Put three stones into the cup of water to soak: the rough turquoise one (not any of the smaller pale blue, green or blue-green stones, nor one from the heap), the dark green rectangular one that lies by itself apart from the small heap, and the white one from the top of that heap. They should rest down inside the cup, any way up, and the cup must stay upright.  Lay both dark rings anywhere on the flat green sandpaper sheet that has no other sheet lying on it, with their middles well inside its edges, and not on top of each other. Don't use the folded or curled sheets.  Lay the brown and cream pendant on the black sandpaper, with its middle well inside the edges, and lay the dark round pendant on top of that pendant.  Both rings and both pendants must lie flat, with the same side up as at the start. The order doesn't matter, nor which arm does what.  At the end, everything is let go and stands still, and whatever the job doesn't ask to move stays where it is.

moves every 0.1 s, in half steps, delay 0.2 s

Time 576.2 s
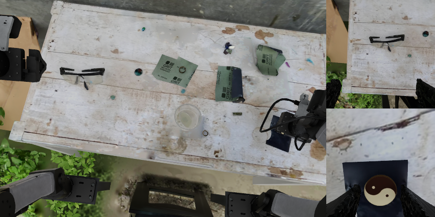C572 R609701300510597522591499459051 L420630321504589545600500492094

R451372501496434500495
R428414484485416503495
R416442480482406505495
R415460483483402504495
R420468490487400501495
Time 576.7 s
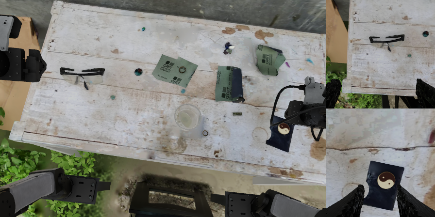C572 R604680305504597525599498489042 L420630321504589545600500492094

R422478493486398500495
R425486494487398499495
R427490494487400499495
R428490496489400498495
R430492498491400497500
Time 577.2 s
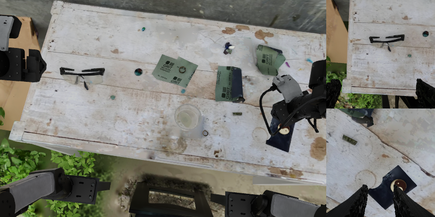C572 R590677307492598517587498549033 L420630321504589545600500492094

R430494498491400497500
R431502497490402495500
R434506497491402494500
R445528500491412494500
R458548501493424493500
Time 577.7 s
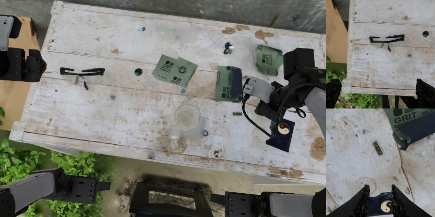C572 R576679310488599507543498590029 L420630321504589545600500492094

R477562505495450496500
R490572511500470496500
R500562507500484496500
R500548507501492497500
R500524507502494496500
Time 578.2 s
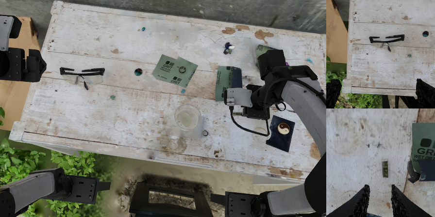C572 R569688311488599499509502600029 L420630321504589545600500492094

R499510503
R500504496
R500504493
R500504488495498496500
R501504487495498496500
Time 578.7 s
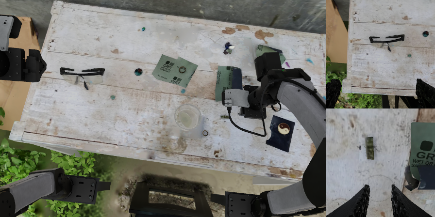C572 R569694313488599502506499600029 L420630321504589545600500492094

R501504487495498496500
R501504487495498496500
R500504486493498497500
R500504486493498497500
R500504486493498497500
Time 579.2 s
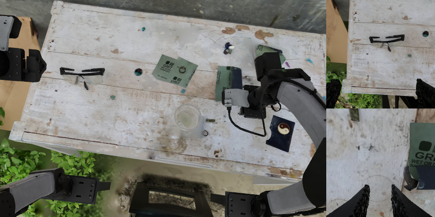C572 R569694313488599502506499600029 L420630321504589545600500492094

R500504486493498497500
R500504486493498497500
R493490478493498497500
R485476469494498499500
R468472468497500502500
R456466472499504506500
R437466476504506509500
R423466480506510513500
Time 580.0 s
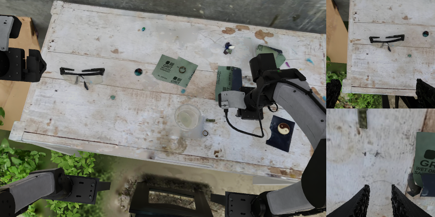C572 R566694311489599500502500600029 L420630321504589545600500492094

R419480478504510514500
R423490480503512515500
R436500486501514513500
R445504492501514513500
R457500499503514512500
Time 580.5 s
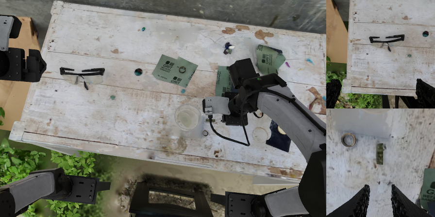C572 R553694306486599498501502600029 L420630321504589545600500492094

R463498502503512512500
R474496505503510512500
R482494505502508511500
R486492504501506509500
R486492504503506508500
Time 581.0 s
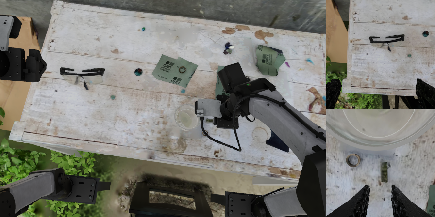C572 R547695305484599499505502600029 L420630321504589545600500492094

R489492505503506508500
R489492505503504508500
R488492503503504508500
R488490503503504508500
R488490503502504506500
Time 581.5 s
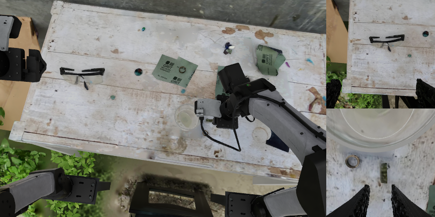C572 R547695305483599500506501600029 L420630321504589545600500492094

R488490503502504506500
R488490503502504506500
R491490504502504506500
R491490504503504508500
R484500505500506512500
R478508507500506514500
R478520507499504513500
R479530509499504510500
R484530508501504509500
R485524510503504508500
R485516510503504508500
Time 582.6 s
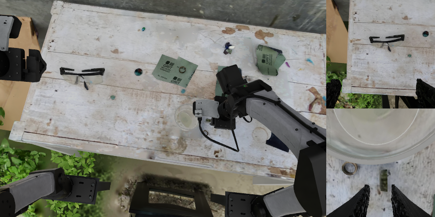C572 R545699305481598498506503600029 L420630321504589545600500492094

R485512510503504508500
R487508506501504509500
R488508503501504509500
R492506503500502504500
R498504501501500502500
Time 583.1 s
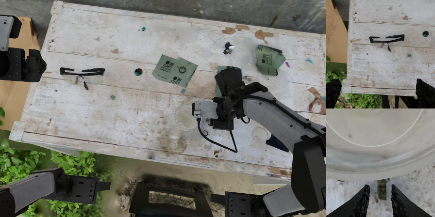C572 R545702306481598499506502600029 L420630321504589545600500492094

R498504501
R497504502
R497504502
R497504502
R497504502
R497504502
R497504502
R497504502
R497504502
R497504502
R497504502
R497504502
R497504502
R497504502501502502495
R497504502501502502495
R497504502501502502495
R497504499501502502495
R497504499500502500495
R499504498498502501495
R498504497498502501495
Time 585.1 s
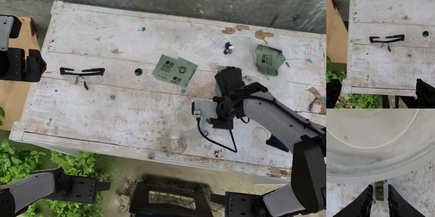C572 R545702306480598501505500600021 L420630321504589545600500492094

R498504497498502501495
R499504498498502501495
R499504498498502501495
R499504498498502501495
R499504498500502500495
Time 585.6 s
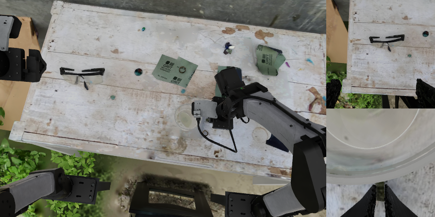C572 R545702306480598501505501600012 L420630321504589545600500492094

R499504498500502500495
R499504498500502500495
R499504498500502500495
R499504498500500500508
hold
hold
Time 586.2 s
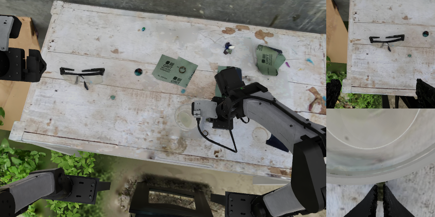C572 R545702306480598500505501600009 L420630321504589545600500492094

R501504497
R501504497
R501504497
R501504497
R501504497
R501504497
R501504497
R501504497
R501504497
R501504497
R501504497
R501504497
R501486497
R501468497
R499424498500504500500
R497380499
R485334503502520499500
R477306501503532498500
R461336484497558492500
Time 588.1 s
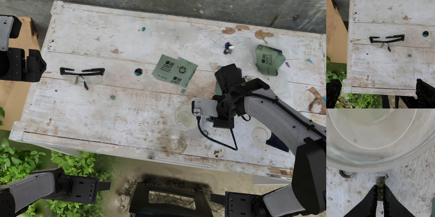C572 R545699306481598498505503600010 L420630321504589545600500492094

R453376471491578489500
R450428466487594487500
R449456476489604486500
R453484490489606486500
R457502499491602487500
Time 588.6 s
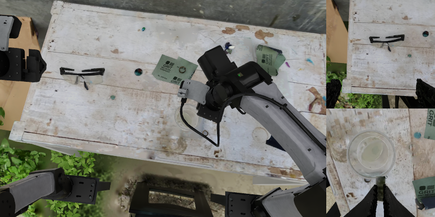C572 R530672306483598506537501593010 L420630321504589545600500492094

R475524509495578489500
R491536515500554493500
R500532522505534497500
R501528523506520498500
R498512523507512500500
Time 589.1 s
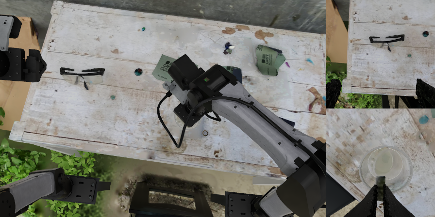C572 R523678303493600503573503568010 L420630321504589545600500492094

R498500523510508501500
R500492519510506501500
R504492517507506500500
R503490515507504500500
R504488514506504498500
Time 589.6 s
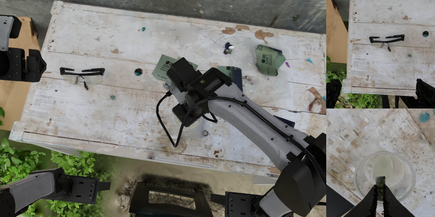C572 R522682305494600504577502564010 L420630321504589545600500492094

R504488514506504498500
R504488514506504498500
R504488514507504500500
R503488515507504500500
R504488514507504500500
R504488514506504498500
R504488514506504498500
R508504516508506497500
R513520520509508496500
R513538520509508496500
R509546521509506496500
R504542524511506498500
R500534526510506501500
R497522525511504502500
